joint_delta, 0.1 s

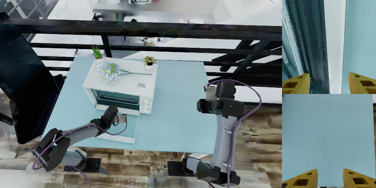R joints -13 76 97 -83 -6 -11, 272 -353 314, 48 -1 -88, -1 -100 0, 26. L joints -36 83 35 2 -23 71, 324 152 81, 75 -7 -66, -65 11 -75, 44. Camera -83 -32 979, 53 1 -85, 4 -100 1

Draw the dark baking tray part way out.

R500500500500500500499 L505499523536499510501
